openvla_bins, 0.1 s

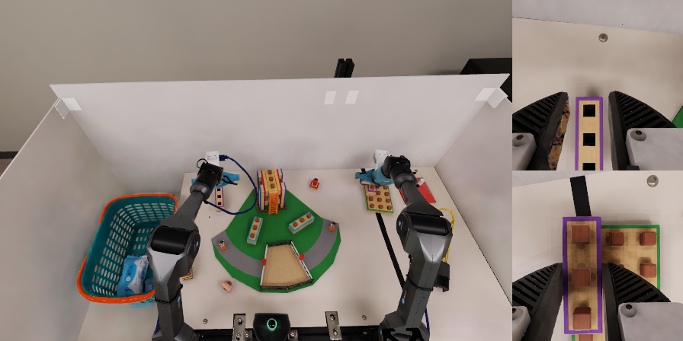R 458 50 1054, 9 27 96, 99 9 -12, 31. L -146 47 1017, -5 15 99, 99 -10 7, 33. Camera 905, -1 -63 -78

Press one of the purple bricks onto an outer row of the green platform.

128 128 126 132 126 130 0 128 128 128 128 128 128 94
